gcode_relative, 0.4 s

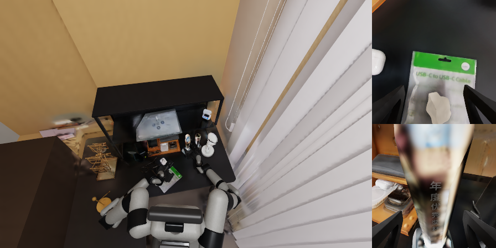R 572 -31 93, 79 60 -14, 60 -80 0, 68. L 356 91 74, 51 -34 -79, -57 -82 -1, 67. Camera -92 -29 1199, 63 2 -78, 5 -100 2

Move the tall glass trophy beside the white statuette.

T1 G91 G1 X0.4 Y0.2 Z0.6
T2 G91 G1 X6.0 Y-1.9 Z4.8 A-0.1 B-0.2 C0.1 S68.7
